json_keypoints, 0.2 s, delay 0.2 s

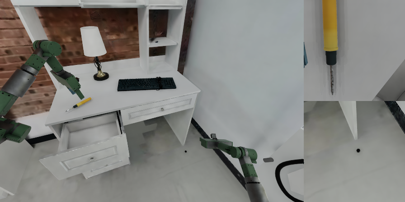R 685 -384 -212, 73 3 -68, 0 -100 -5, 86. L 755 431 104, 18 -12 -98, -57 -82 -1, 76. Base. Camera 141 1 543, 79 0 -62, 1 -100 1
{"right": {"points": [597.3, -387.4, -130.7, 685.2, -330.7, -210.0, 685.0, -436.6, -215.0]}, "left": {"points": [733.2, 444.7, 220.8, 727.3, 391.2, 103.3, 781.9, 470.3, 103.9]}, "base": [0.0, 0.0, 0.000]}

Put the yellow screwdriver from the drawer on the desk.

{"right": {"points": [597.4, -387.2, -130.7, 685.3, -330.7, -210.0, 685.0, -436.6, -214.9]}, "left": {"points": [728.0, 441.6, 225.0, 721.4, 387.5, 107.5, 777.1, 468.0, 108.1]}}
